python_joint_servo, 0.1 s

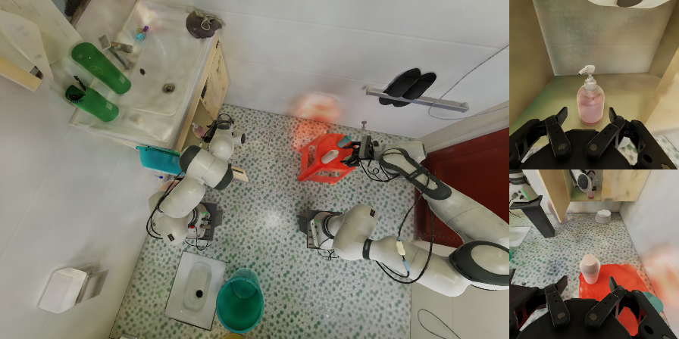R joints 58 -46 -89 -149 -11 137 -94, 416 -478 595, 16 62 -76, 97 -24 0, 89. L joints -54 51 35 -114 55 128 -146, 583 439 470, 28 89 -37, 95 -30 0, 89. Camera 72 -1 1550, 23 5 -97, 7 -100 -3
right.servo_j([1.014, -0.807, -1.558, -2.595, -0.191, 2.383, -1.647])
right.gripper.move(0.089)
left.servo_j([-0.938, 0.884, 0.614, -1.989, 0.957, 2.233, -2.554])
left.gripper.move(0.089)

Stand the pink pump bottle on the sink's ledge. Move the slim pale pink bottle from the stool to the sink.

right.servo_j([1.092, -0.800, -1.624, -2.616, -0.200, 2.461, -1.643])
left.servo_j([-0.896, 0.921, 0.628, -1.973, 0.985, 2.285, -2.566])
